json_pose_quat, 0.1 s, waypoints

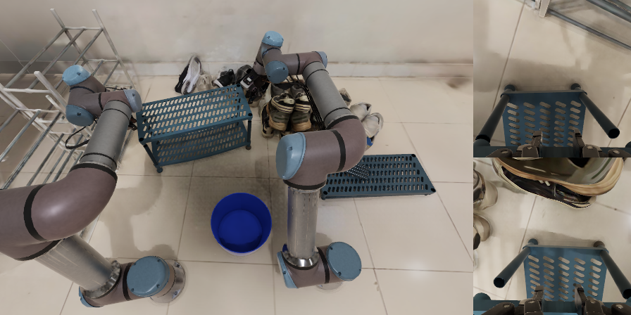R 727 -76 274, 6 27 -96, -97 -22 -12, 36. L 607 455 273, 17 -20 -96, 97 23 12, 36. Camera -96 24 1000, 56 -2 -83, -7 -100 -2
{"right": {"position": [0.727, -0.076, 0.274], "rotation": [0.128, -0.778, 0.612, 0.061], "gripper": 0.036}, "left": {"position": [0.607, 0.455, 0.273], "rotation": [0.130, 0.620, 0.774, -0.025], "gripper": 0.036}}

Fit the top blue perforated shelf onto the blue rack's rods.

{"right": {"position": [0.724, -0.071, 0.269], "rotation": [0.129, -0.778, 0.611, 0.065], "gripper": 0.035}, "left": {"position": [0.606, 0.449, 0.271], "rotation": [0.134, 0.623, 0.770, -0.030], "gripper": 0.035}}
